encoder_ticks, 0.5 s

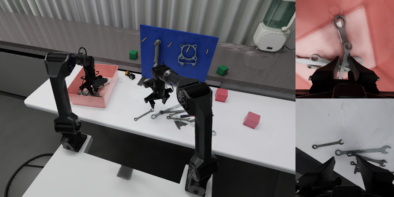R joints 41 115 -88 -3 66 -1, 305 -37 86, 5 0 -100, 73 -69 4, 63. L joints 12 112 -68 1 55 117, 325 388 35, -6 2 -100, -94 32 6, 29. Camera -303 -180 765, 66 22 -72, 32 -95 0
2518,3357,1049,2014,2798,2035,63,2190,3326,1272,2061,2678,3383,29

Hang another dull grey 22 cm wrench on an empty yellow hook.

2424,3329,1065,2031,2824,1311,70,2190,3326,1272,2061,2678,3383,27
